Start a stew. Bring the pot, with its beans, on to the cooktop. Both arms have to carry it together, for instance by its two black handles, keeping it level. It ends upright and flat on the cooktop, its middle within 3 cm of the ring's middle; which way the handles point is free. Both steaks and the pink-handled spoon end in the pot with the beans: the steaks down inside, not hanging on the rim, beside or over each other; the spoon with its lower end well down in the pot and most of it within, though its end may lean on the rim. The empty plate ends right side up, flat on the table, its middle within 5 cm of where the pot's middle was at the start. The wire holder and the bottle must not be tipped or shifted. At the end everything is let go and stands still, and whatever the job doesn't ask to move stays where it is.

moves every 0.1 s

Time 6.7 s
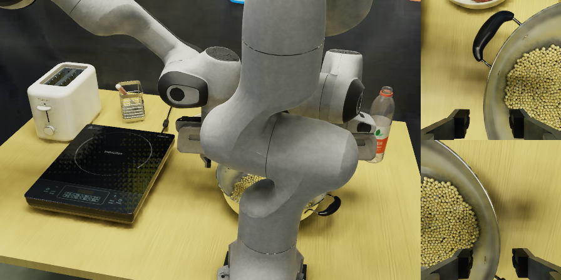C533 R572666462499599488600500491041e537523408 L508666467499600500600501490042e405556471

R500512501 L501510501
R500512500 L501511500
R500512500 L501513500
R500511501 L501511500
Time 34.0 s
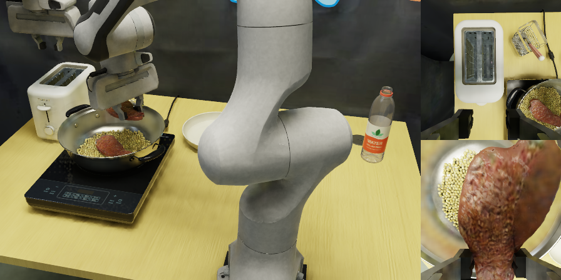C533 R450646497516597479563506578037e511532434 L394619539500600500597500476034e348522438

R470508486
R476520490
R483527493
R492519498
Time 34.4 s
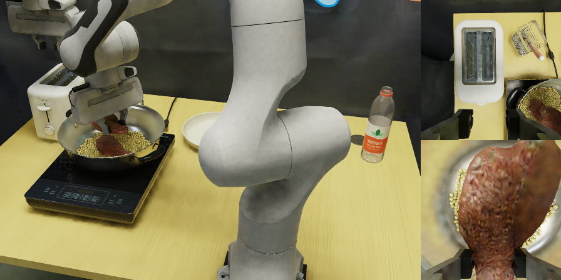C533 R441655492516596478563507577037e507535438 L394619539500600500597500476034e348522438

R497515501
R499514502
R499520500
R499517500
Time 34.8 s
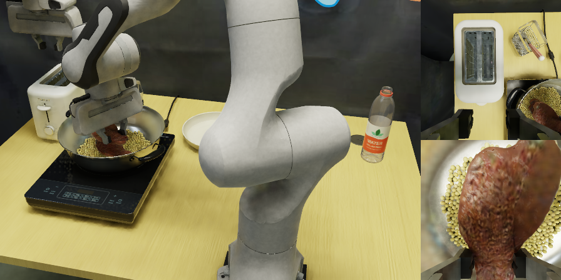C533 R441662492516596478563507577037e505538442 L394619539500600500597500476034e348522438

R500509501
R500507500
R499509499
R499509500
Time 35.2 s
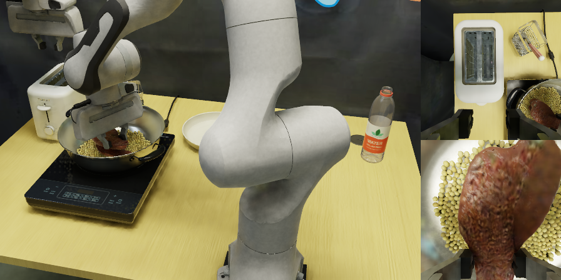C533 R441665492516596479563507577037e504540444 L394619539500600500597500476034e348522438

R500507501
R500507501
R500507501
R499504500
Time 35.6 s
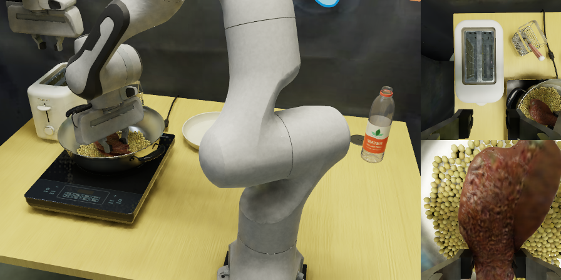C533 R441668492516596479563507577037e503541445 L394619539500600500597500476034e348522438

hold
hold
hold
hold
R500499501500500500518
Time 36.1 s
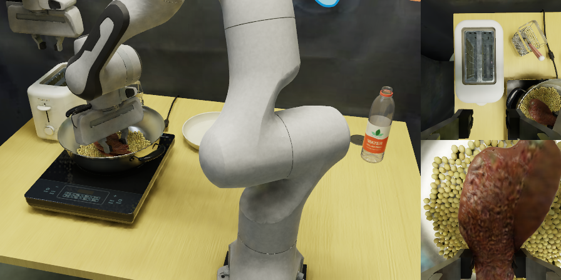C533 R441668492516596479563507577040e503541445 L394619539500600500597500476034e348522438

R500499501500500500518
R502491501501504500512
R503484500501509501500
R506473500502514502500
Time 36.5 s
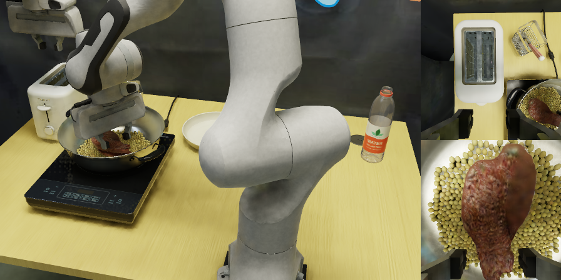C533 R441663493513597479570506571054e505538442 L394619539500600500597500476034e348522438

R507469499502516503500
R510471500503517503500
R513475500503518503500
R518483502503518503495
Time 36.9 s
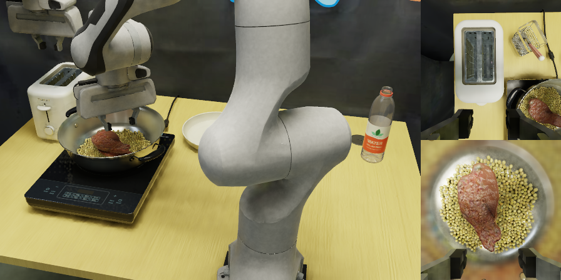C533 R446652494505598481586505551053e510532433 L394619539500600500597500476034e348522438

R521486503503517504495
R526493504503517503491
R529497505503518503495
R531501506503518503494
